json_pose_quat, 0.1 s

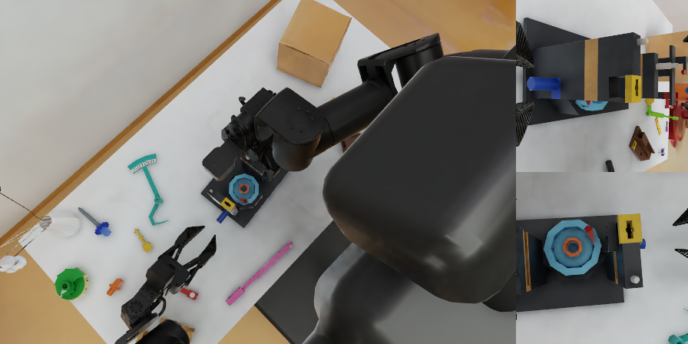R 296 -1 185, -4 17 -98, 100 6 -3, 95. L 252 190 106, 12 -86 -50, -99 -13 0, 33. Camera 140 119 1049, 14 -14 -98, -70 -71 0
{"right": {"position": [0.296, -0.001, 0.185], "rotation": [0.074, -0.684, -0.725, -0.045], "gripper": 0.095}, "left": {"position": [0.252, 0.190, 0.106], "rotation": [0.330, 0.650, -0.570, 0.379], "gripper": 0.033}}

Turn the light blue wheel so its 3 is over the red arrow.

{"right": {"position": [0.273, 0.031, 0.154], "rotation": [0.056, -0.658, -0.749, -0.055]}, "left": {"gripper": 0.032}}
